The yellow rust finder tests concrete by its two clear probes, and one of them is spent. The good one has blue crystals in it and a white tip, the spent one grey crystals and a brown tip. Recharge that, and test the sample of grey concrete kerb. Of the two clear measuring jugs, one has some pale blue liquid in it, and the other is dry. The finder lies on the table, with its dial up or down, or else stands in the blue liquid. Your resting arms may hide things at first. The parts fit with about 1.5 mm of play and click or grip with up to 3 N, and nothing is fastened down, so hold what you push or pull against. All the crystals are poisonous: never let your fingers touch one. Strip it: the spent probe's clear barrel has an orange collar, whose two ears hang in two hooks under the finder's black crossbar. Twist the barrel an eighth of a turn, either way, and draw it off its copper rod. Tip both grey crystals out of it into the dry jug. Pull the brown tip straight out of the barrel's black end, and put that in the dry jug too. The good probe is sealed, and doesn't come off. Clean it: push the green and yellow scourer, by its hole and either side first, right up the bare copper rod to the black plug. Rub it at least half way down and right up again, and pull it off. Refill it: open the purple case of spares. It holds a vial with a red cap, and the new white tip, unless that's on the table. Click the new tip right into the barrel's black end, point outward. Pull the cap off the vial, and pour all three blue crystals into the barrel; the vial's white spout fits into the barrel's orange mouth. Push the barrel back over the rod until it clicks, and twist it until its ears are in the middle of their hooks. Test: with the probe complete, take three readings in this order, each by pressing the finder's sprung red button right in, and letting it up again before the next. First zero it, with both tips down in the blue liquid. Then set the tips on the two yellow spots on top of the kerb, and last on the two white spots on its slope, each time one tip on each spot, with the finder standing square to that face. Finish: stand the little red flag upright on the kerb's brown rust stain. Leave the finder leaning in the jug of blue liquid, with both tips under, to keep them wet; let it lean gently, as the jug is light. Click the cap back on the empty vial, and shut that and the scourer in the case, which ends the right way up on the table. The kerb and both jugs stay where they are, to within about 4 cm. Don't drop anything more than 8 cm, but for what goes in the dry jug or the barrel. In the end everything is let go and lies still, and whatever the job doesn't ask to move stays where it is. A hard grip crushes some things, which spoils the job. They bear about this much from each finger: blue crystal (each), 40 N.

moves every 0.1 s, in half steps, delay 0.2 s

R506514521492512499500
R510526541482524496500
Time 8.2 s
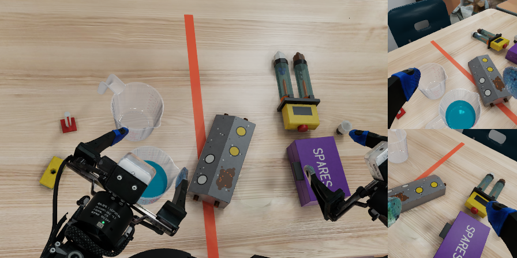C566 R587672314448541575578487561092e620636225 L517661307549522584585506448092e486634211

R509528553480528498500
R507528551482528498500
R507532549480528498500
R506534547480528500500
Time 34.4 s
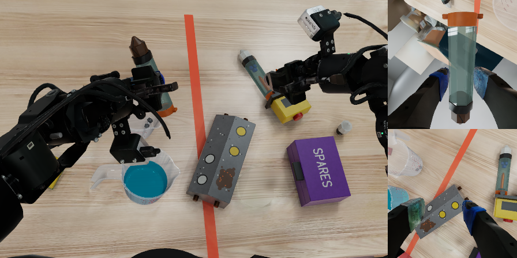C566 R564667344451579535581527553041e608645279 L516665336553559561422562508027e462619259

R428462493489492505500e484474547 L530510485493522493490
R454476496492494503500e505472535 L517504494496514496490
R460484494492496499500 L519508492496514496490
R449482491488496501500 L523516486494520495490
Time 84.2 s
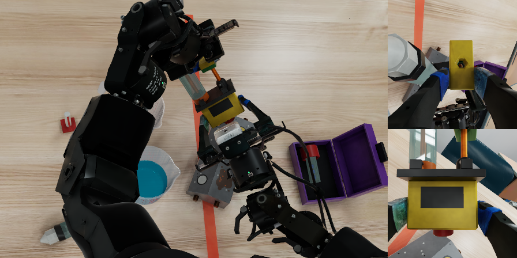C566 R549692341467515593580452536067e596655259 L540677351553581527577442525026e498639285

L520520480
L520520476
L516516479
L514512483
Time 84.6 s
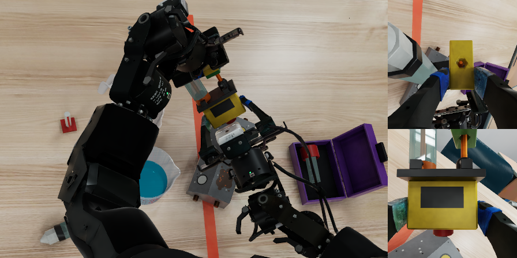C566 R549692341467515593580451536067e596655259 L542679349552581527577442525026e499641283

L514514483
L516514483
L513512485
L509508489
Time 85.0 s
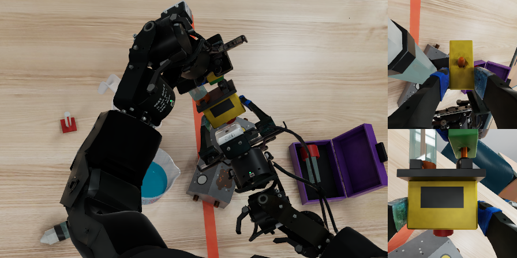C566 R549692341467515593580451536067e596655259 L544680348552581527577441525026e499642282

L505506490
L503502494
L498500496
hold
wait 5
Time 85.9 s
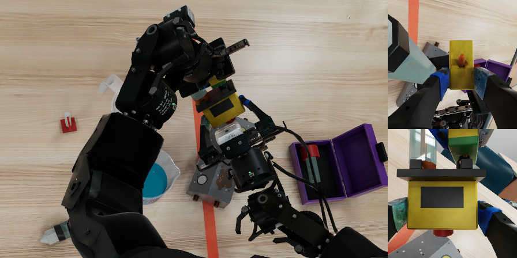C566 R549692341467515593580452536067e596655259 L544681347553581526577442525026e500643282

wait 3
L493494505
L487486511
L482482518
R504502498 L478480524
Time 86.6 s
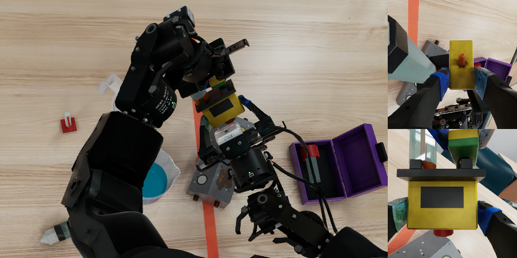C566 R548691340466514593579451536067e596655259 L544680346553581524577442526026e500642283

R504506496 L475478528506496503490
R502508496 L471476531508496505490
R502506496 L478484524508496505490
R504504498 L484490519508496503490
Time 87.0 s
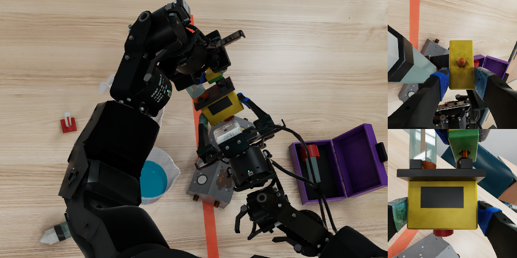C566 R548690341466513593580452536067e596655259 L542678348554581522577442526026e499640285

R502502498 L489494513506496503490
L489496513506496503490
L489496513504496502490
L489496513504496502490
L491494511506496501490
L495496510
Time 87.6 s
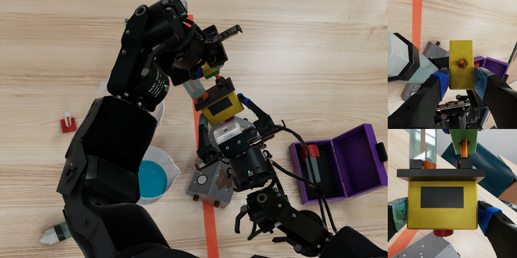C566 R548691341466514593580452536067e596655259 L541677349553581523577442526026e498639285

L498500504
hold
hold
hold
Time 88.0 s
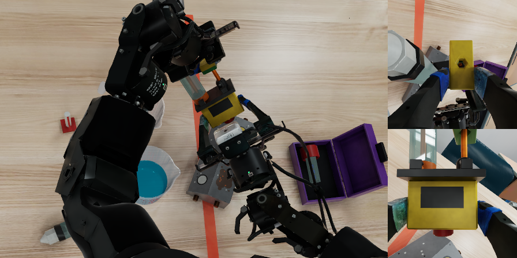C566 R548692340467515593580452536067e596655259 L539676351553581526577442525026e498639285

R498498502
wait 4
L509506493
L517514488
L520518482
